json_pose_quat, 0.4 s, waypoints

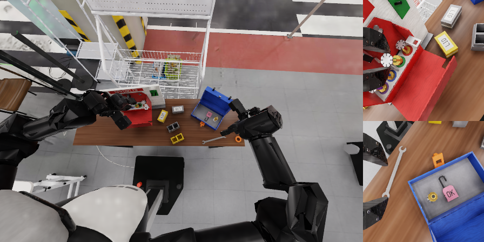R 369 -523 151, -3 22 -97, 52 -83 -21, 62. L 494 36 237, 35 -11 -93, -55 78 -30, 27. Camera 240 -253 854, 26 0 -97, 2 -100 0
{"right": {"position": [0.369, -0.523, 0.151], "rotation": [0.113, -0.955, -0.272, -0.015], "gripper": 0.062}, "left": {"position": [0.494, 0.036, 0.237], "rotation": [0.151, -0.311, 0.932, -0.109], "gripper": 0.027}}

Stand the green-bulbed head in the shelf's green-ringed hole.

{"right": {"position": [0.360, -0.566, 0.136], "rotation": [0.068, -0.967, -0.242, 0.035]}, "left": {"position": [0.511, 0.035, 0.219], "rotation": [0.157, -0.325, 0.932, -0.036], "gripper": 0.000}}
